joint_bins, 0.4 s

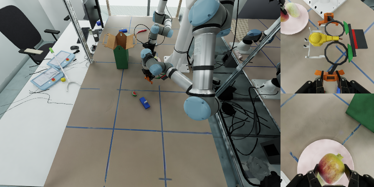R joints 17 -51 103 -91 95 37, 313 -5 91, 13 11 -99, 67 -74 0, 76. L joints -42 -88 -124 -100 -129 75, 322 372 161, -14 -15 -98, -70 71 -1, 39. Camera 388 1115 996, 1 -56 -83, -100 -3 1

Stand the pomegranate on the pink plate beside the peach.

126 133 123 128 127 127 104 128 128 128 128 128 128 0
